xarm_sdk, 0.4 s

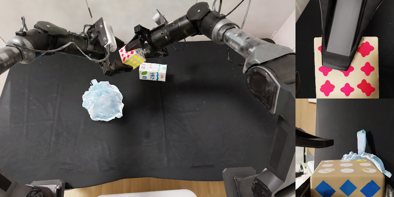R 416 24 198, 4 82 -57, 13 -57 -81, 56. L 393 59 205, 19 -79 -58, -97 -25 2, 99. Camera -6 3 684, 45 -2 -89, -5 -100 0
right.set_servo_cartesian([416.1, 24.2, 197.5, -124.9, -7.3, 2.1])
right.set_gripper_position(477)
left.set_servo_cartesian([392.9, 59.3, 204.6, 178.0, -54.3, -73.9])
left.set_gripper_position(850)

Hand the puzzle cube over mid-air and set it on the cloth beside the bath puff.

right.set_servo_cartesian([416.0, 24.2, 197.4, -124.9, -7.2, 2.1])
right.set_gripper_position(131)
left.set_servo_cartesian([398.7, 46.7, 193.0, 179.2, -54.2, -74.3])
